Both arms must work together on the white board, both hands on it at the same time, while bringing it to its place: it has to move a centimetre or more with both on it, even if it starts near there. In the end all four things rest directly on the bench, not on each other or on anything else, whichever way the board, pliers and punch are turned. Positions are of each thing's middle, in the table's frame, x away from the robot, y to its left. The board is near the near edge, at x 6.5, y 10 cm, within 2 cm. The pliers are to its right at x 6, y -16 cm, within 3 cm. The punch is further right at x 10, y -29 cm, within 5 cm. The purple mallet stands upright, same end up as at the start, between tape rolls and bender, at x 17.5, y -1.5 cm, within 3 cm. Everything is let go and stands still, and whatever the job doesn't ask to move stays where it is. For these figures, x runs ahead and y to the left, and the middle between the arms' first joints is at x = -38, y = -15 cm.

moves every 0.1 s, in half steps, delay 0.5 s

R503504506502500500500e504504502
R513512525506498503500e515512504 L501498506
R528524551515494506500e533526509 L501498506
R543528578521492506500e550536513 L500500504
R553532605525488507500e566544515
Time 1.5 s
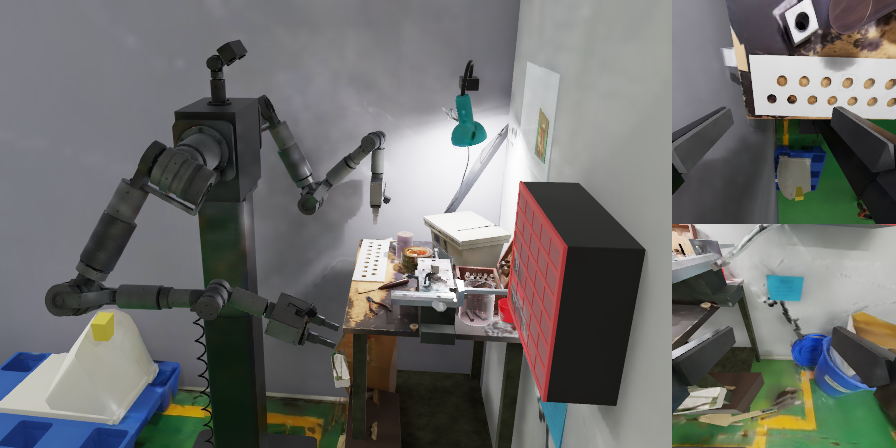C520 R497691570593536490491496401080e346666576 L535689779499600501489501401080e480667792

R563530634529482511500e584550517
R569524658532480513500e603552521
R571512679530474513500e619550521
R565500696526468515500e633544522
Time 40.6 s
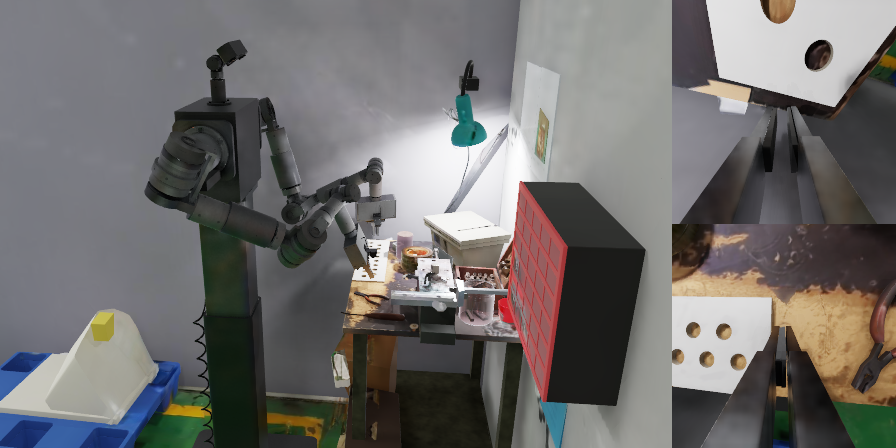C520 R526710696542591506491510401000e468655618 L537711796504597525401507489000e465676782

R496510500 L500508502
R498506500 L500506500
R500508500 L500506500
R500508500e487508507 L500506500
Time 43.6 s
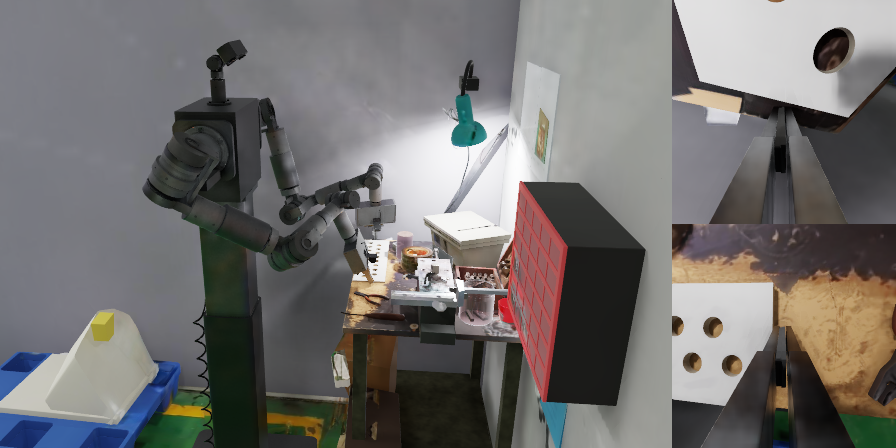C520 R527714696541591505491509401000e462659621 L536715794503597526401506488000e464677783

R500500484 L496500482498498500500e501500506
R500500484 L498498484
R500500484 L498498484
R499500486 L499500486
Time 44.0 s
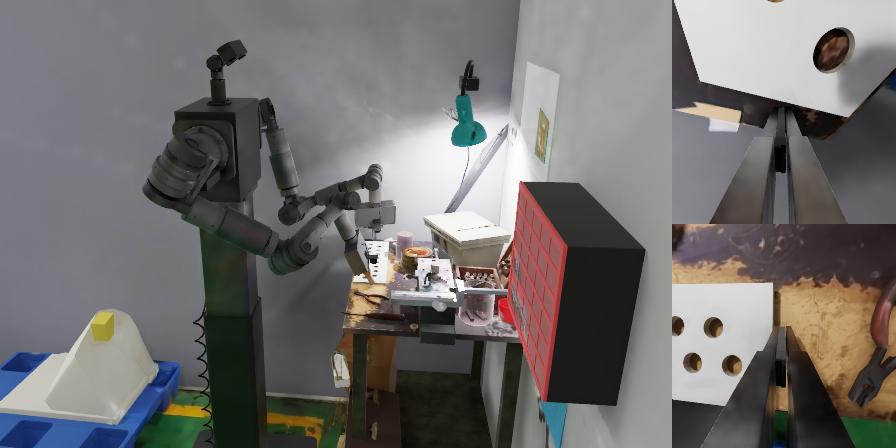C520 R527714692542591505492509401000e462660618 L535715791503596526401507487000e463677782

R501500490 L499500488
R502502496 L499500492
R500502498500498500500 L499502494
R497502494 L500502502e502500518
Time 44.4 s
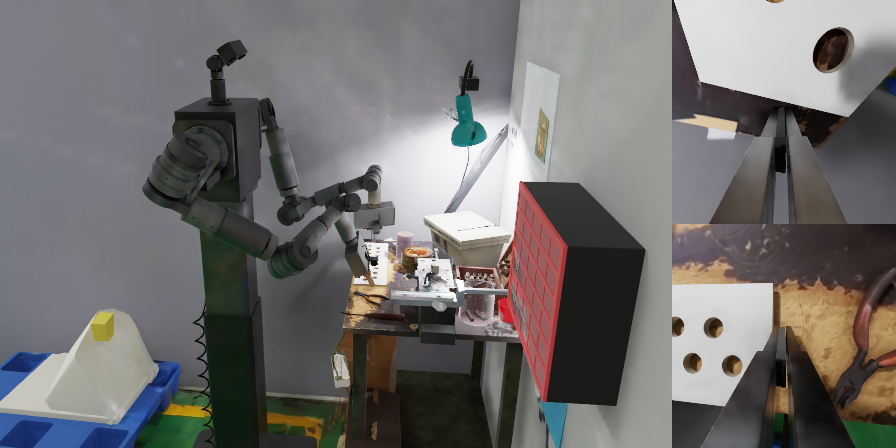C520 R527714688541591505493509401000e462662614 L534715787502597525401506486000e463677781

R499500490 L501500510e503500524
R499492490 L501490514
R499486490 L501484512
R501480494500500500540 L503478508502498498540
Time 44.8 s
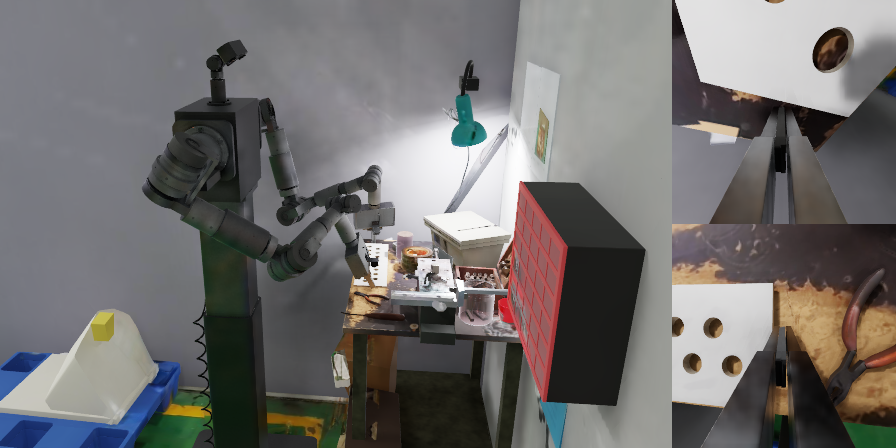C520 R527714687541591505493509401000e462662613 L534715786502597525401506486000e463677781

R502476498500500500540 L502474502502498498540
R502474500500500500527 L502474500500500500540
R502474500500500500505 L504474500500500500540
R502474502 L504474500500500498527
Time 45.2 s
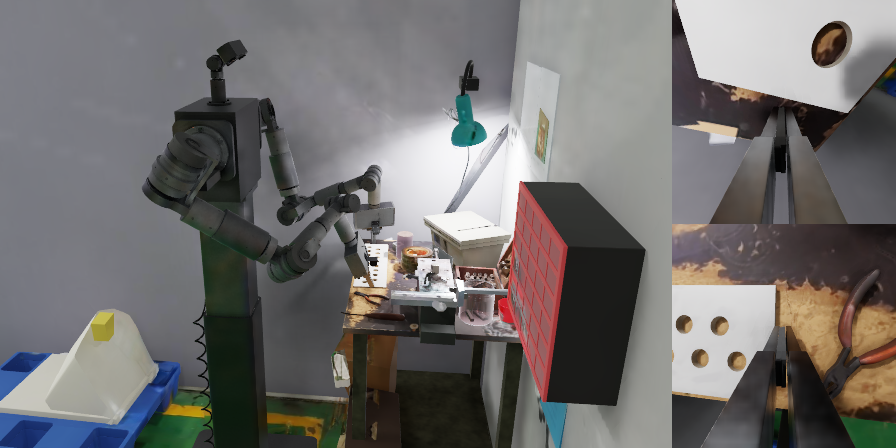C520 R526713686541591506494510401000e462662612 L534714786502597525401506487000e464677782

R502476502 L502474500500500500506
R500476500 L502474502
R500474500 L504474502
R502484500 L502486500
